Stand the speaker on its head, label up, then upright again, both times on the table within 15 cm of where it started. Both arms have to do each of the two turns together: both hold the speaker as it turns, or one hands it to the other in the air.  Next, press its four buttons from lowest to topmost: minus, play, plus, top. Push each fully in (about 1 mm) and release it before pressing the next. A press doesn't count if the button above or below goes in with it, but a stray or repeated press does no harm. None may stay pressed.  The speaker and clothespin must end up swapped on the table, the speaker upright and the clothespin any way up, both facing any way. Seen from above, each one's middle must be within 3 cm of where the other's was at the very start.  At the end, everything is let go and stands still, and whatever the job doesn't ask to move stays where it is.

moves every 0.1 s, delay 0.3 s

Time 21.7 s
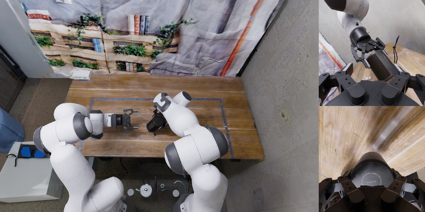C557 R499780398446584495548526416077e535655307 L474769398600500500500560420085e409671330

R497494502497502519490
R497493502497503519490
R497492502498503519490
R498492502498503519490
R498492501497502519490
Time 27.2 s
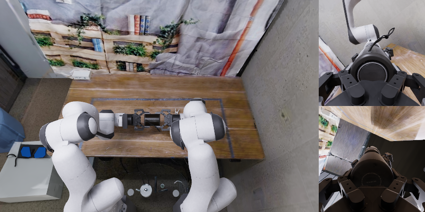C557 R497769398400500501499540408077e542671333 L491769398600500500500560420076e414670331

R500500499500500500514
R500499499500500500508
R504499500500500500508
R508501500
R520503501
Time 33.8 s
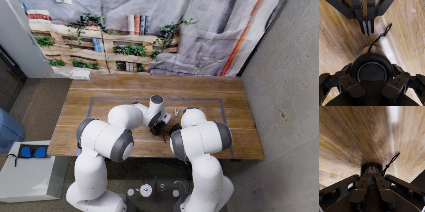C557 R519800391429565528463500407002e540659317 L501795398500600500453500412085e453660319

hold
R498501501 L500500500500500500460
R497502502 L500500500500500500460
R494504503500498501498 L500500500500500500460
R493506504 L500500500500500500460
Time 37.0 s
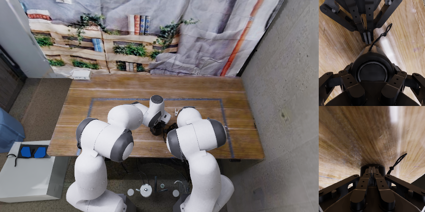C557 R515802394428565526465500406002e537662320 L501794398500600500453500412076e453660319

R495499500 L500502500
R495499501 L500502500
R496499501 L500502500
R497499501 L500502500
R496499502 L500502500
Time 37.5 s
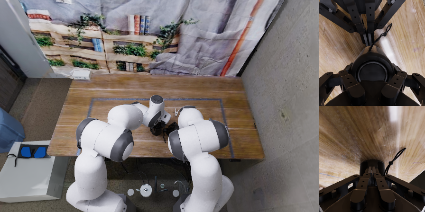C557 R514800394428564526466500406002e539660318 L501794398500600500453500412076e453660319

R496499502 L500502500
R496499502 L500502500
R496499502 L500502500
R496499502 L500502500
R501499500 L500502500
R506499498 L500502500
R508496498 L500502500
R508492497 L500502500
R503489497 L500502500
R500492498 L500502500
R497497499 L500502500
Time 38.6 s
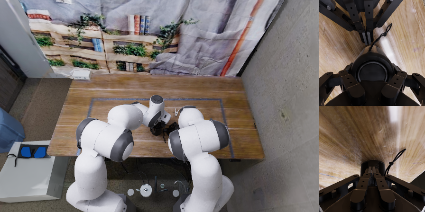C557 R515799394428565526465500406002e539660318 L501794398500600500453500412076e453660319

R495499500 L500502500
R495499501 L500502500
R496500501 L500502500
R497500501 L500502500
R496500502 L500502500
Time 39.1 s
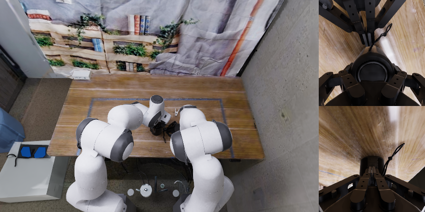C557 R514797394428564526466500406002e540658316 L501794398500600500453500412076e453660319

R496500502 L500502500
R496500502 L500502500
R496500502 L500502500
R496500502 L500502500
R501500500 L500502500
R506500498 L500502500
R508494498 L500502500
R508488497 L500502500
R503486498 L500502500
R500490498 L500502500
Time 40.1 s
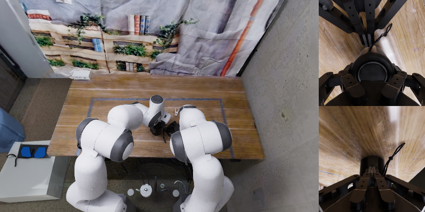C557 R514797394428565526466500406002e541658315 L501794398500600500453500412076e453660319

R497497499 L500502500
R495498500 L500502500
R495499501 L500502500
R496499500 L500502500
R497499500 L500502500
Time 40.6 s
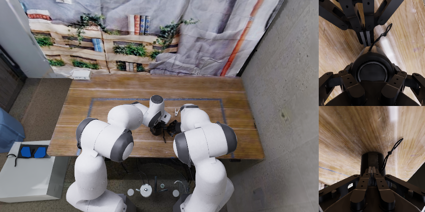C557 R514793394428564526466500406002e543656313 L501794398500600500453500412076e453660319

R496499501 L500502500
R496499501 L500502500
R496499501 L500502500
R496499501 L500502500
R496499501 L500502500
R499499500 L500502500
R502499499 L500502500
R505499498 L500502500
R507499497
R509499496 L500501500
R508498495 L500500500
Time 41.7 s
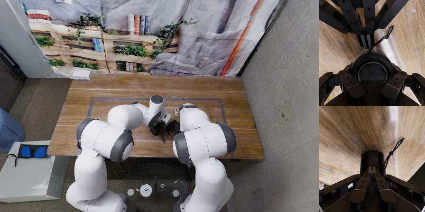C557 R514793394428565526466500406002e543656313 L501794398500600500453500412076e453660319

R506498496
R502498498
hold
hold
R501500498
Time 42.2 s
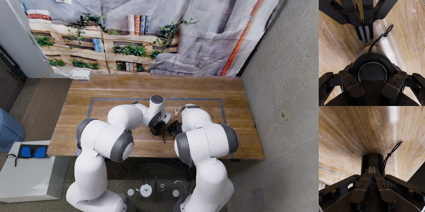C557 R517793393428565526465500406002e544655312 L501794398500600500453500412076e453660319

R501500498
R501499498
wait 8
R505500499500500500540 L500500500500500500514
R509500498500500500540 L500500500500500500509
R514500500498503499540 L500494500500500500509
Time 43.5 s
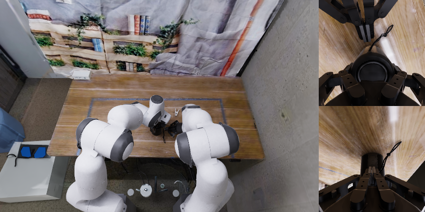C557 R517792393428565526466500406002e545655312 L501794398500600500453500412076e453660319

R515500502496506498537 L501488501
R512501507493510496528 L500473501
R509502510492513496519 L499463500
R506502512492514495510 L492465499500500498500
R505502513492515495500 L486473499500500496500
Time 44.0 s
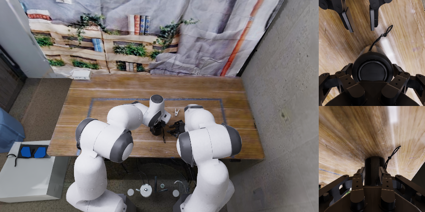C557 R523793393431567528459497409037e546655312 L501792398500600500453500412085e452659317

R506502513491515494500 L475488499500500493500
R507501513491514495500 L469494499500500491500
R507502513491514495500 L467497499500500490500
R508503513491514495500 L468497499501501490500
R506504515491514494500 L470496499501501490500
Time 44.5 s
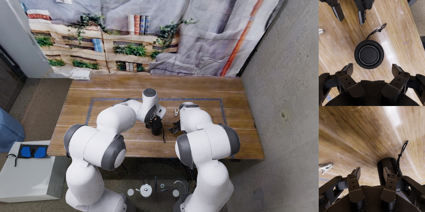C557 R527793399445577533436488424052e544655311 L493780398506600500453503412085e447653309

R504503517491514494500 L469496498501500490500
R504503520491515495500 L468496499500500490500
R505503521490515495500 L468496499500500490500
R505503522490515494500 L468496499500500490500
R505502523491515494500 L468496499501500491500
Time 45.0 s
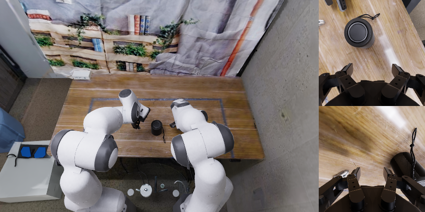C557 R531794406461586532418483446052e540657312 L476779398524597500454511412085e440651305

R504503522491515494500 L468496499501501491500
R505503522491515495500 L469496499501501490500
R505502522490515495500 L468495500500500490500
R504501522491514495500 L468495501500500490500
R502502513494508496500 L483497502500501494500
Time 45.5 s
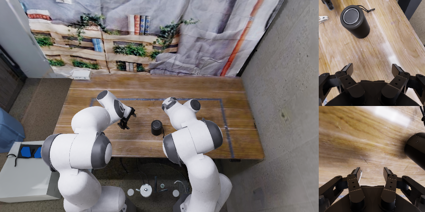C557 R534795417477594526405484474052e533662317 L458779398539592500457518412085e435650304

R501502512495508497500 L486497502501500494500
R503502512494510497500 L486497501501500494500
R503500515494509496500 L480497501501500494500
R501501513494509496500 L482497501500501494500
R502502510494510496500 L491497503500501494500
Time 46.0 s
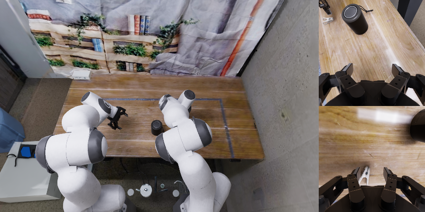C557 R536796425487598517401488496052e525668321 L446778398551586500460524412085e431651306

R502501510494509496500 L492497502500500494500
R500501508497505498500 L492498501501500496500
R500501506497505498500 L496496501501500496500
R501501506496507498500 L497496502500500496500
R501501509495507497500 L493497501500500495500
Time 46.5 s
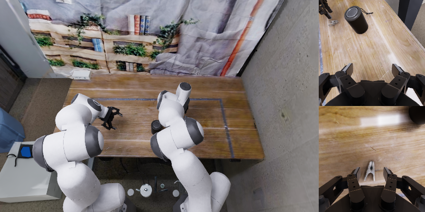C557 R538796431495600508401494513052e520675325 L438778398560580499462527412085e427653309

R499501508496506498500 L493498501500500495500
R500501506497505498500 L496497501501500496500
R500501505497505498500 L497497502501500497500
R500501504498503498500 L498497502
R499501502 L498498501
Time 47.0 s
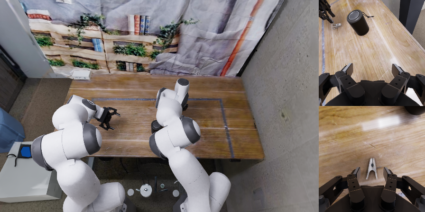C557 R539796433499600502403498524052e519679328 L436778398565576500465530411085e425654311

L500498502
L501497501
L501497501
L501497501
L500497501
L500497501
L500498501
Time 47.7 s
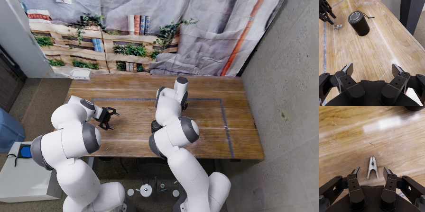C557 R539796434500600500404500528052e518681329 L435778398567574500465531412085e424654311

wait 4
R500503501
R500507501
R499513501
R499516501
R499510501
R499508501
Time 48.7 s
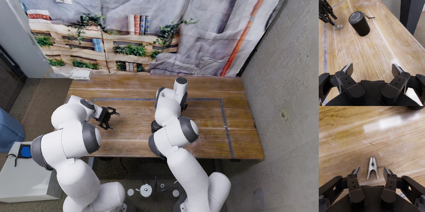C557 R539798434501600500404501528052e518682330 L435777398567574500465531412085e424654311

R499507500
R499509500
R500508501
R499506501
R499507501
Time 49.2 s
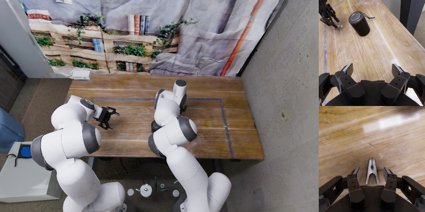C557 R539803434501600500404501528052e517684332 L435777398567574500465531412085e424654311

R500506500
R499505501
R499504501
R500503501
R500502500
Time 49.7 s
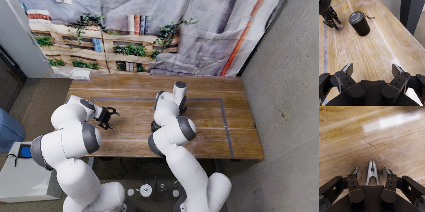C557 R539806434501600500404501528052e517686333 L435777398567574500465531412085e424654311

hold
hold
hold
R499500500500500501460
R500500500500500501460
R500500500500500501460
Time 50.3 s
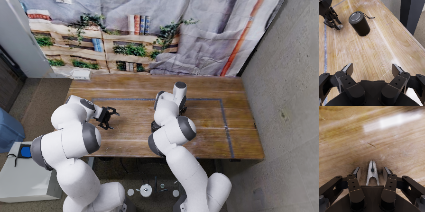C557 R539807434501600500404501528052e517687333 L435777398567574500465531412085e424654311

R500499500500500500462
R499499500500500500472
R499500500500500500478
R500500500500500500478
R500500500500500500478
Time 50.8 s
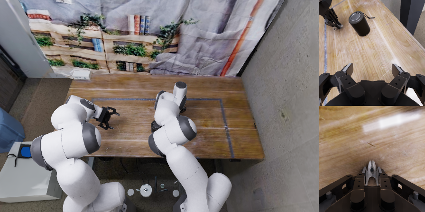C557 R539807435500600500404500528022e517686333 L435777398567574500465531412085e424654311

R500495500
R499491499
R492485498500495500490
R484484495499491500490
R474488494499487500490
R470493493499484500490
R467496493500483500490
R467495494500483500490
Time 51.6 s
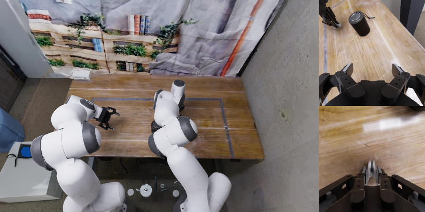C557 R533802434500600500402500518022e517683331 L435777398567574500465531412085e424654311

R468494494500483500490
R469494494500483500490
R468495494500483500490
R467495494500483500490
R467495494500483500490
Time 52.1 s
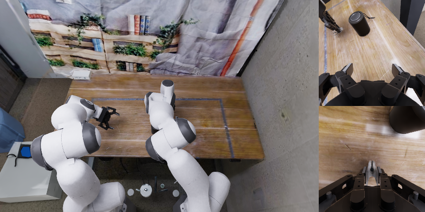C557 R516799431500600500401500486022e515680326 L435777398567574500465531412085e424654311

R468495494500483500490
R469496492500485500490
R470498491500487499490
R472503486499492499490
R474508483499496500490
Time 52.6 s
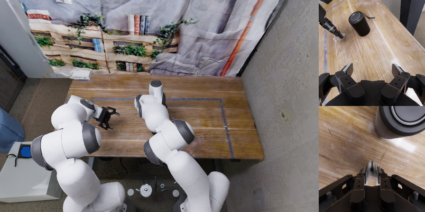C557 R498797428500600500410500456022e513679323 L435777398567574500465531412085e424654311

R478511482
R482510485
R486507488
R489507491
R492508493
